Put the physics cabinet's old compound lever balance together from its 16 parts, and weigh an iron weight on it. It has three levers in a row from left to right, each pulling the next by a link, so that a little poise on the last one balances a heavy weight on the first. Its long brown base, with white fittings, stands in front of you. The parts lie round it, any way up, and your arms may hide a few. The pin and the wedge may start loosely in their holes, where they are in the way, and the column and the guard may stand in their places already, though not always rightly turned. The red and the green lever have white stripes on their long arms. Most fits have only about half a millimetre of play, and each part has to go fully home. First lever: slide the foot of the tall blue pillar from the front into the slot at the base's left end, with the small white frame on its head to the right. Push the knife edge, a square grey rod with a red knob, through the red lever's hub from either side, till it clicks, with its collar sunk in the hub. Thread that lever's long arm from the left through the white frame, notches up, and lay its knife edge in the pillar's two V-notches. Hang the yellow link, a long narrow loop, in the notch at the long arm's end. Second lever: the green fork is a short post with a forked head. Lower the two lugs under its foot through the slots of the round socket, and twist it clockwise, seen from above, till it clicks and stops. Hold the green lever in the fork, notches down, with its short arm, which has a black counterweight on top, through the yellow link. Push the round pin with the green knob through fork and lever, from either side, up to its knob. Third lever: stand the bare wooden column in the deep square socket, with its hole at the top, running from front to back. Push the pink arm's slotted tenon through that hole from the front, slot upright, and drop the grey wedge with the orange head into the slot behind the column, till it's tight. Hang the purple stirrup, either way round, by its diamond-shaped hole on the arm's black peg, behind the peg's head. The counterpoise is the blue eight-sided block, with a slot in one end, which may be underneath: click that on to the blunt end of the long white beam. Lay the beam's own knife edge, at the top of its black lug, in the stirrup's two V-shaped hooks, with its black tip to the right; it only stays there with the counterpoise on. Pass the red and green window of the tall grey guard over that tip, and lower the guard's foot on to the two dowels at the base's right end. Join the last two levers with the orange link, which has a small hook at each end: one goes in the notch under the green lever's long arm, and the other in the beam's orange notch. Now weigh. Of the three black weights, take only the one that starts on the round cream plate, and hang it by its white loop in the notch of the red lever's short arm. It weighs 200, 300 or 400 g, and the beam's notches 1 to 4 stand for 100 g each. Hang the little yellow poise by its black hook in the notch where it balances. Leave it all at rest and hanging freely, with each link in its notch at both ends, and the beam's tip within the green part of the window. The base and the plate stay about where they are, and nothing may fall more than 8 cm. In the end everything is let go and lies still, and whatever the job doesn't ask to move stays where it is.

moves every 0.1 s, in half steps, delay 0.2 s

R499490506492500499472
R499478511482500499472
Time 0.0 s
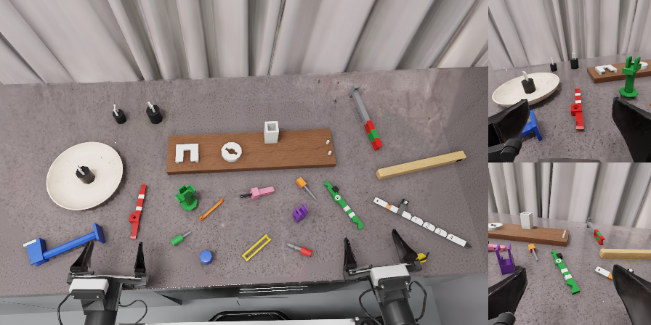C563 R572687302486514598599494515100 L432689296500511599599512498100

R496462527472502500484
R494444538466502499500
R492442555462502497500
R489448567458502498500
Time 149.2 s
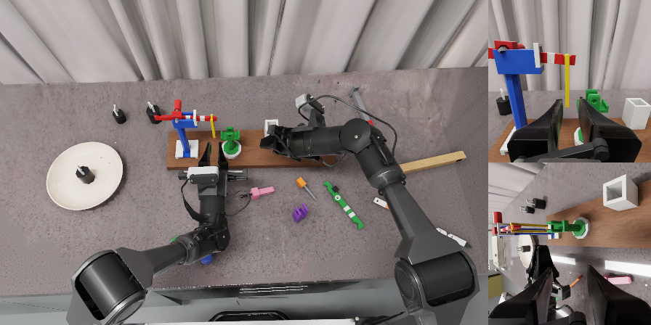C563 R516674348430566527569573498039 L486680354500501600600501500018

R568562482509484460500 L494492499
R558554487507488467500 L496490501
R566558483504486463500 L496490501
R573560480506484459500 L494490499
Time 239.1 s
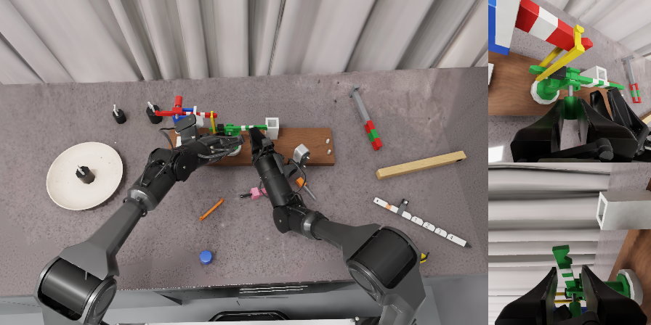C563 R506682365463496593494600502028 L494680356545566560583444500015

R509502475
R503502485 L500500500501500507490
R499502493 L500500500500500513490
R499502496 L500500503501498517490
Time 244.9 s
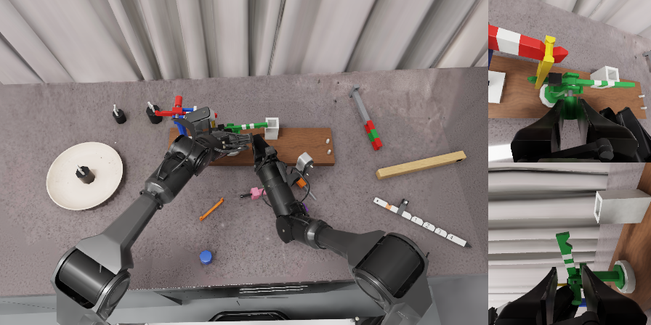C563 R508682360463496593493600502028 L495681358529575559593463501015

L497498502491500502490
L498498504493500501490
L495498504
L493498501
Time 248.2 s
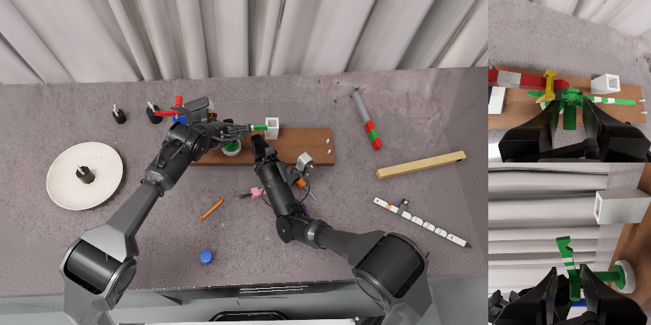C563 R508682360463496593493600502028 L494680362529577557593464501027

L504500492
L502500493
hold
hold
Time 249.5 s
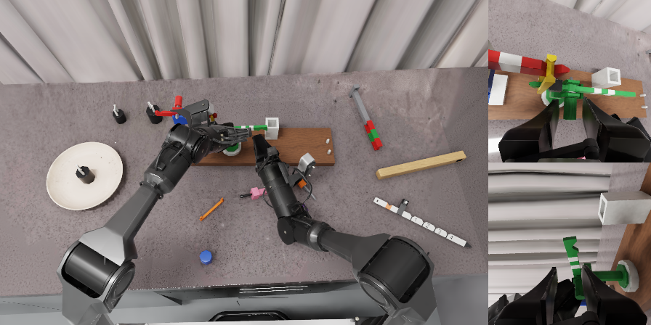C563 R509678358463495593492600503028 L494679359529579554593465502027

R495434509495486491500 L489472483
R507432528495486484500 L489474483
R514428540493486478500 L489474480
R532444546489490470500 L481488482507508502540
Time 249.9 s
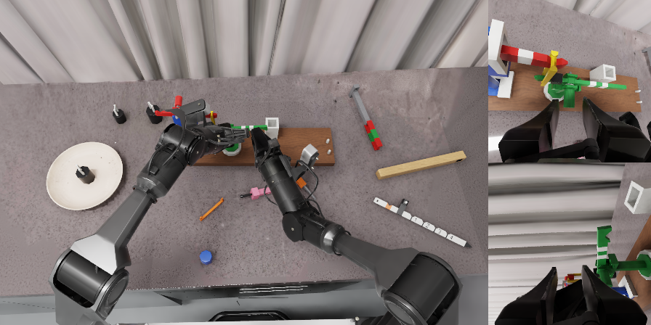C563 R507667357457497590493600500028 L492674356529579554594465502027

R549462548487496464500 L470504485512514506540
R554480542487498467500 L469516489515516506536
R564494539484502467518 L467520490522518505517
R573504537482506468518 L464522490527520504506
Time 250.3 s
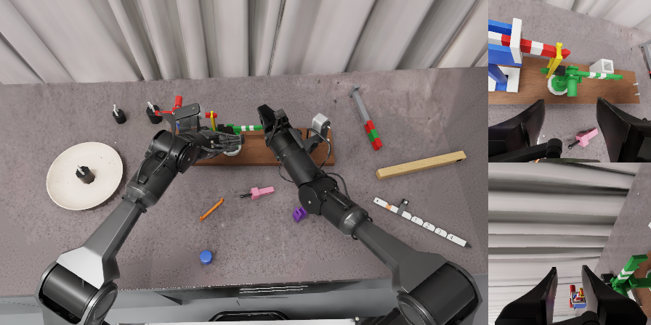C563 R512658365453508588506600494028 L489672351530578555594466496066

R569506532483508472510 L468518492527518504500
R575512527481510476500 L474516493528516503500
R578518525480512475500 L477514493532514502500
R580522523479512476500 L478514495532512502500
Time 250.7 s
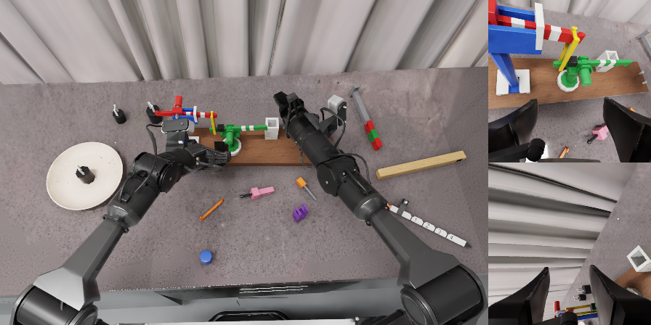C563 R523659371458523588522596485046 L483676347534572560594470482078

R582526519479512476500 L477510500535508503500
R585534517477514477500 L477508503535504503500
R584540515475514479500 L477506506535502503500
R586544511474516480500 L473506511534496504500
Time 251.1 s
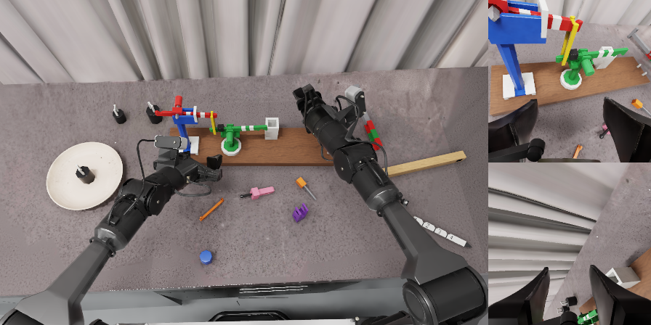C563 R536662374467536587533591475046 L479678343538562568592476470078

R587544507474516483500 L470506516534490504500
R585544504472516484500 L468504518534486504500
R586544499470518485500 L469506522531484506500
R587548494470518485500 L470506526529482508500
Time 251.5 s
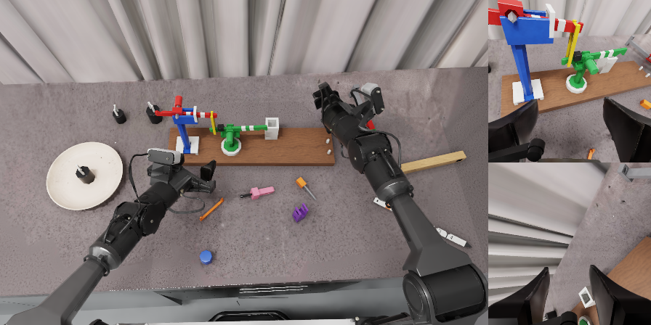C563 R549667376478549584540583462046 L475679341537550578593483467078

R588548492470518485500 L468508528525478509500
R588550486469518486500 L470514529519478508500
R589550480469518486500 L472520530516478510500
R587550477467518488500 L477528529510480510500
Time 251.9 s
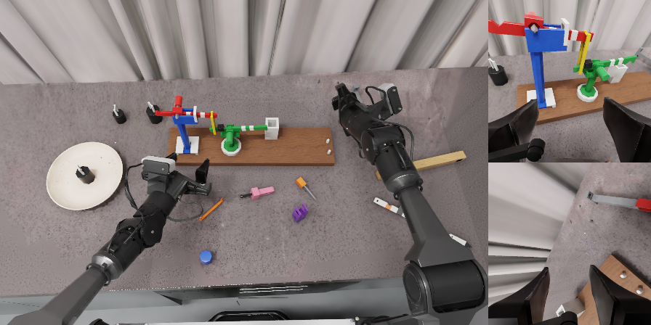C563 R563673376490561578543574448046 L472679343530539587595490472078

R586550473467518488500 L480532529509482511500
R588552469466520489500 L482532529505484509500
R585550466466520489500 L486532527505486509500
R586552460464520490500 L486536527503486510500
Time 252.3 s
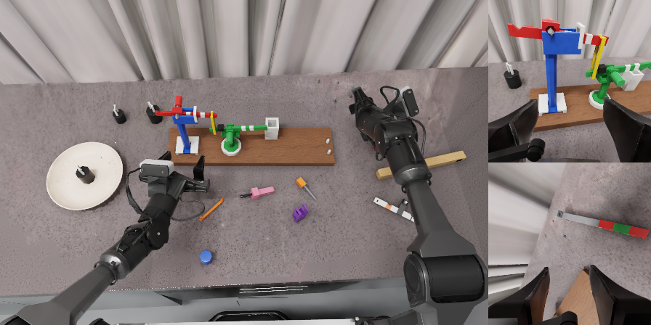C563 R576679373501572570542563435046 L468680346521533592598493481078

R584552454464522490500 L487538528503486510500
R580550452465522492500 L488540527503488510500
R580550447464522493500 L490540529502488509500
R581550441462522494500 L491540527502488509500
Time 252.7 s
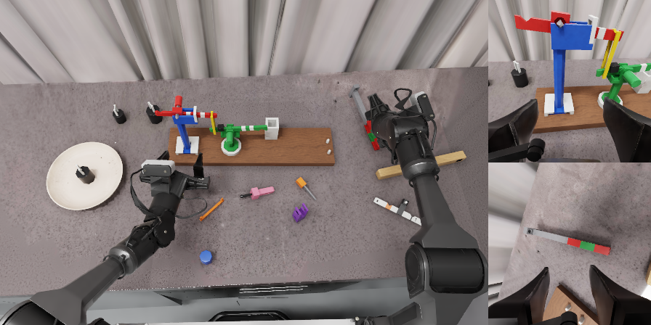C563 R588685369511580559539551423046 L467684348514532594599495487078

R577548439462522494500 L493538526501490507500
R575548433459522494500 L494536528502490506500
R569546433461522495500 L496532527502492506500
R562542433463520496500 L497526525504492505500
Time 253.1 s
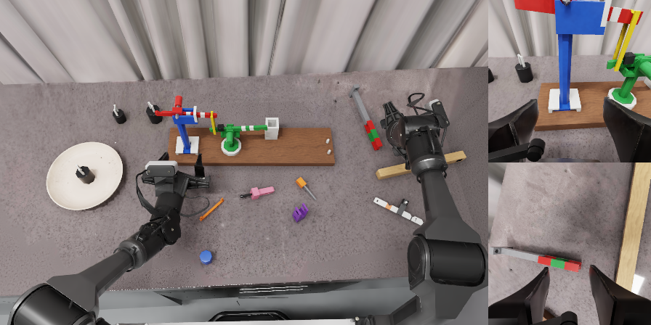C563 R599690364519587546533539414046 L465690351508534594600497492078

R545534441469516496500 L499516521504494505500
R538530445470516498500 L499516521505496503500
R533526445473514498500 L497516522505496503500
R532526447473514498500 L497516522504496505500
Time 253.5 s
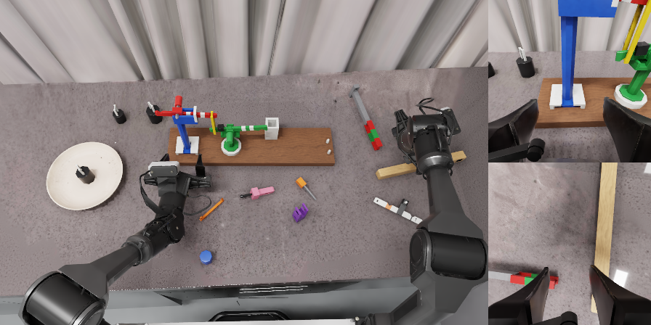C563 R607694358524591535527528408046 L465694352505534594600498495078

R529524446474514500500 L499514521504496505500
R524522450474512500500 L498508520504498505500
R518518455479512499500 L498510520505498503500
R512514460482510499500 L496514521505496503500
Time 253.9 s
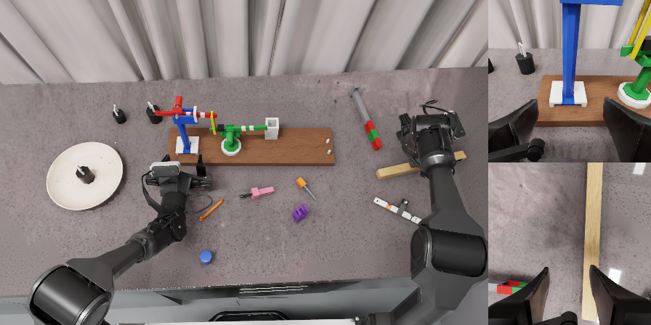C563 R610696356526592529524523406046 L465696353504535594600498497078

R510512461483508501500 L496516524505496506500
R509514463483508501500 L496516524505496506500
R509514463483508501500 L496508521505498506500
R507512467484506500500 L496502518507498505500
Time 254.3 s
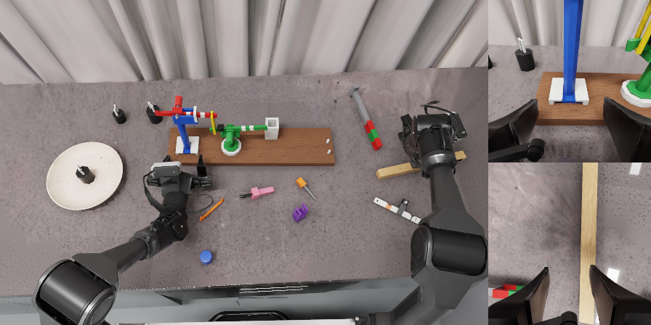C563 R611696355527592527523521405046 L465699354503536593600497498078

R504510473487506500500 L497498515507500505500
R504508482491504502500 L497498515507500505500
R501506489 L497500515507500505500
R501504494 L496500514507498505500
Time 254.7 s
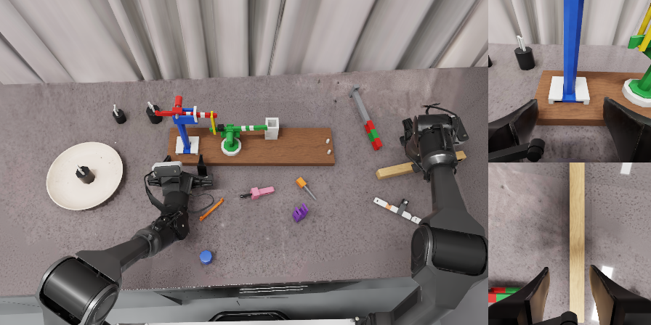C563 R612697351527594521521516404046 L465699355502536593600497499078

L496498511505498503500
L496496508
L499498506
hold
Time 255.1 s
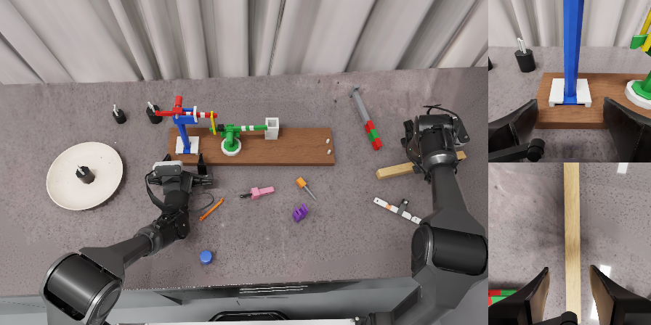C563 R613697350527594520520515403046 L464700356501534594600499499078

hold
hold
hold
L500502510
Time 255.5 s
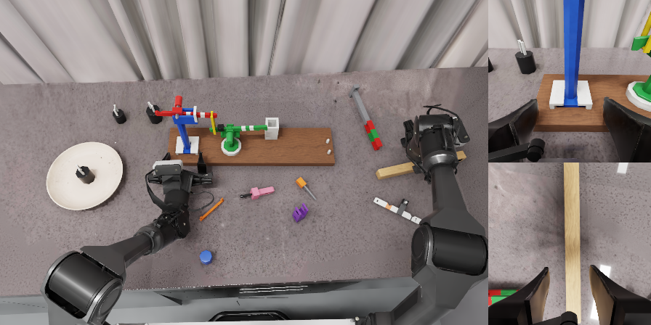C563 R613698350527594520520515403046 L464700357501533594600499499078

L501504520
L499502518
L502504519
L501506517
L504508518
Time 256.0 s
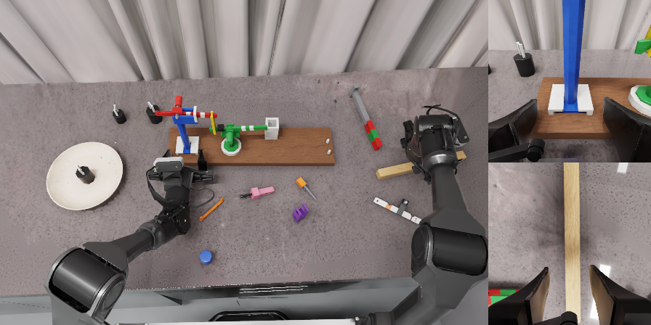C563 R612698350527594520520515403046 L464700360501532595600500499078

L503506510
L503506510
L502506512
L501506514
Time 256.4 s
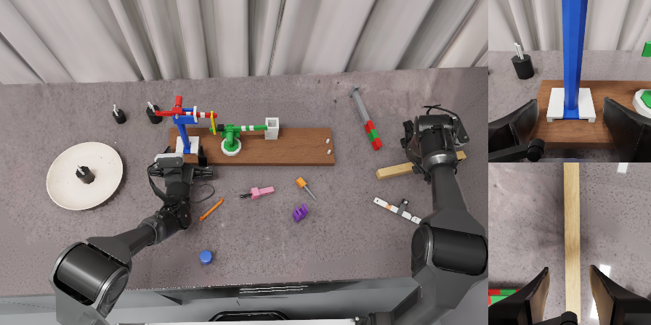C563 R612698350527594520520515403046 L464700362500532595600500500078

L501504514
L502502509497502500460
L502502503497502500460
L502502499497502500460
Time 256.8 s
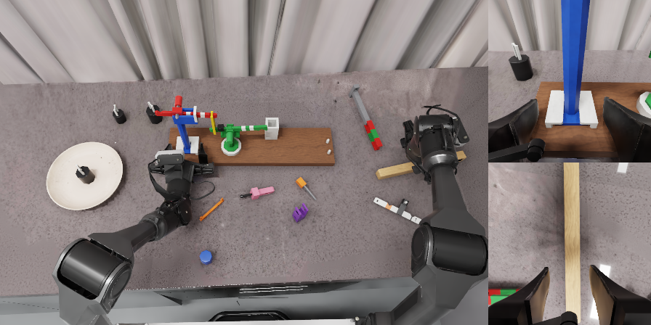C563 R612698350527594520520515403046 L464701365501533595600500500071

L502502499497502500460
L502502499497502500460
L502502499497502500460
hold
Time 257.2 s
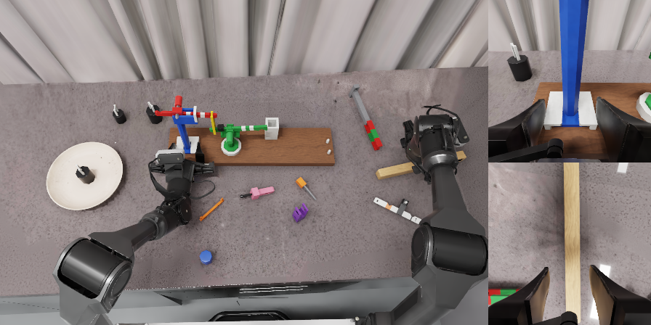C563 R612698350527594520520515403046 L464701365501533594600500499060

hold
L503502498
L503502498
L503502498
L503502498
L503502498
L503502498
L503502498
hold
L503502498
L503502498
L503502498
hold
L503502495
L504504492
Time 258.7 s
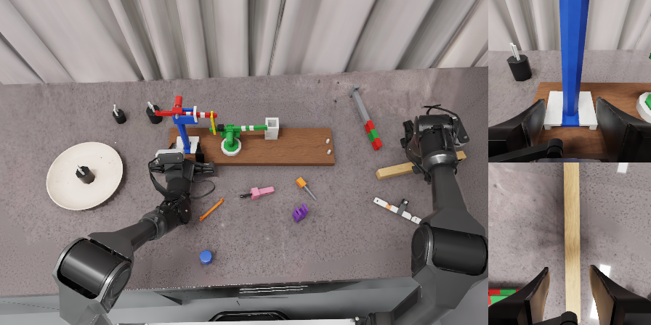C563 R612698350527594520520515403046 L464701365501533594600500499060

L501504489499498498490
L502506486
L502506480497496500490
L503506475
L503506475
L502506473499494498490
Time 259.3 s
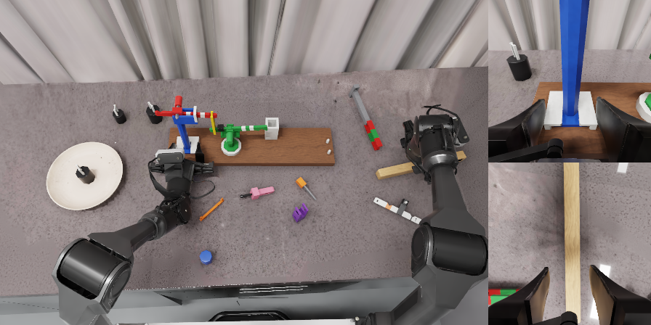C563 R612698350527594520520515403046 L465701365501534594600499499060

L502506470500494500490
L502506473
L502506473500494500490
L502506470499494498490
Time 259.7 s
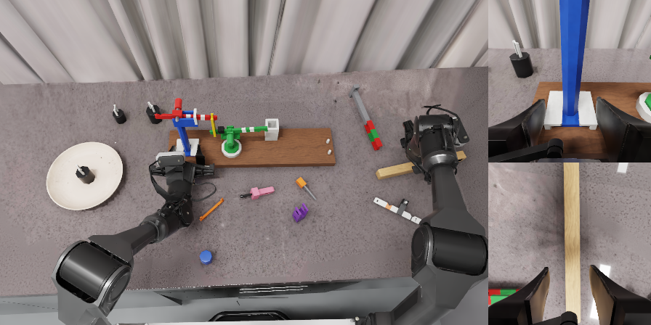C563 R612698350527594520520515403046 L465701363499534594600499501060

L502506473
L501506479
L501506482
L500506484
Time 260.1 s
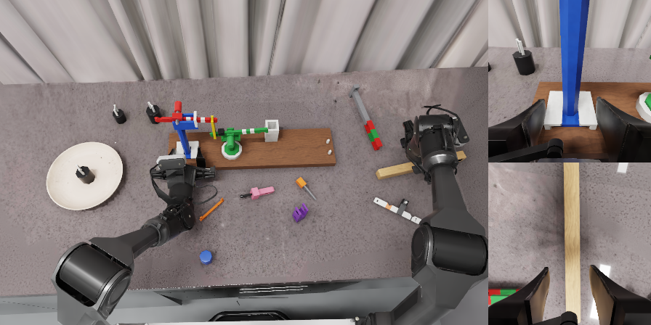C563 R612698350527594520520515403046 L465701361498534594600499503060

L500506484
L500506484
L502506486
L500506487
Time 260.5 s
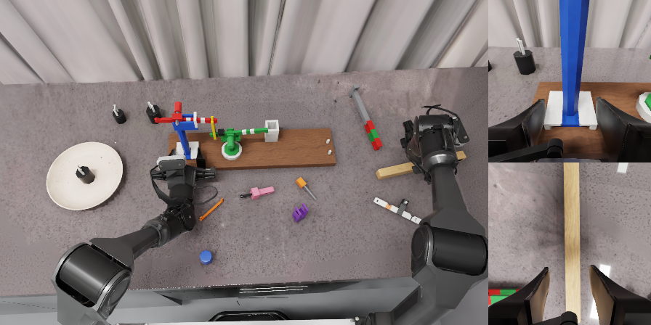C563 R612698350527594520520515403046 L465701360497534594600499503060

L501506489
L501506489
L501506489
L501506489
L501506492
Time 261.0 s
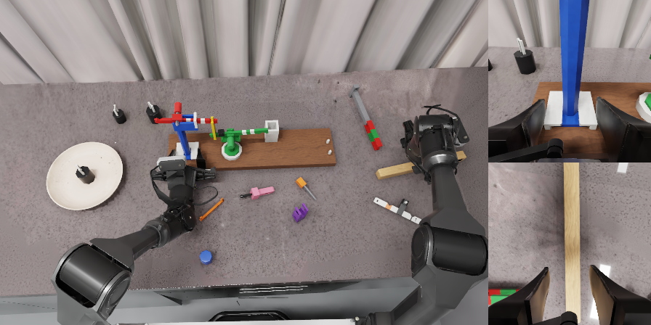C563 R612698350527594520520515403046 L465701360497534594600499503060

L501504492
L501504492
L501506492
L499506493
L499506493
L499506493
L501504492
L499504493
L499506493
L500502497500500500519
L500498503500500500519
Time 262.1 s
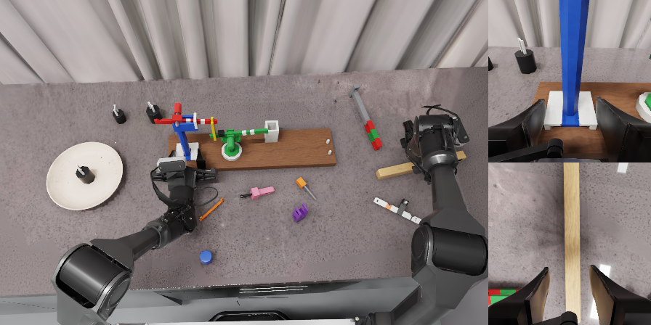C563 R612698350527594520520515403046 L465701360497534594600499504060

L500498503500500500516
L497494505
L495492507
L495492507
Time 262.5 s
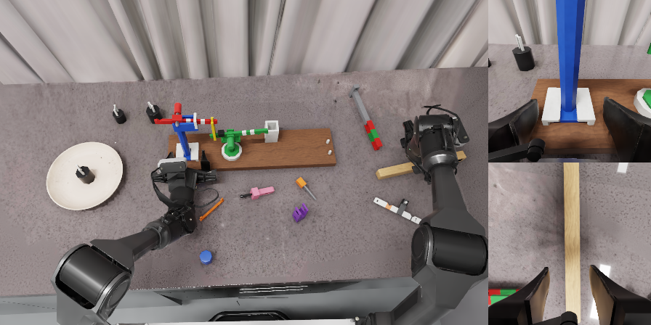C563 R612698350527594520520515403046 L466702359498535594600499503077

L495492507
L493492508
L495492507
L495492507
L495492507
L495494507
L495494504
L497498502
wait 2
